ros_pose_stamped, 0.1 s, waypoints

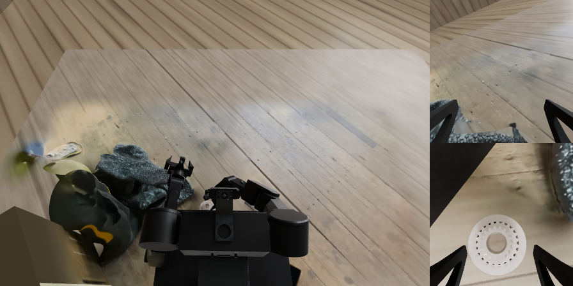R 286 80 62, -31 57 -76, 87 49 1, 76. L 443 229 315, 94 0 -33, -11 -94 -32, 99. Camera -152 13 1442, 53 2 -85, 1 -100 -2
right_pose: {position: {x: 0.2863, y: 0.0797, z: 0.0619}, orientation: {x: -0.472, y: -0.811, z: -0.179, w: 0.295}}
right_gripper: {position: 0.0764}
left_pose: {position: {x: 0.4434, y: 0.2295, z: 0.3155}, orientation: {x: -0.805, y: 0.139, z: -0.568, w: 0.101}}
left_gripper: {position: 0.0992}

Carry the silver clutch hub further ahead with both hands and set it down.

right_pose: {position: {x: 0.2761, y: 0.0909, z: 0.0400}, orientation: {x: -0.475, y: -0.811, z: -0.171, w: 0.297}}
right_gripper: {position: 0.0739}
left_pose: {position: {x: 0.4434, y: 0.2275, z: 0.3164}, orientation: {x: -0.805, y: 0.139, z: -0.568, w: 0.101}}
